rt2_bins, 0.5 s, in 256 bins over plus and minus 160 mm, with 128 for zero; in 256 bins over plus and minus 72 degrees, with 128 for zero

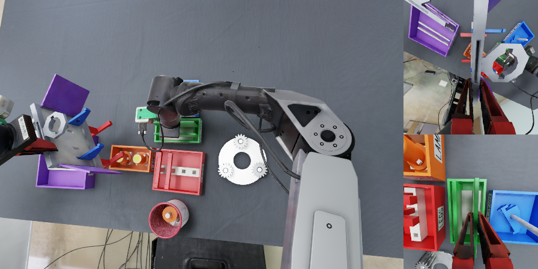R 416 -5 59, -4 26 -97, 100 -3 -5, 6. L 323 180 294, -5 -8 -100, 50 -86 4, 12. Camera 297 -210 676, 13 19 -97, 1 -98 -19

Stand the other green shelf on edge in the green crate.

0 126 128 124 128 124 128 255 128 128 128 128 128 128 255
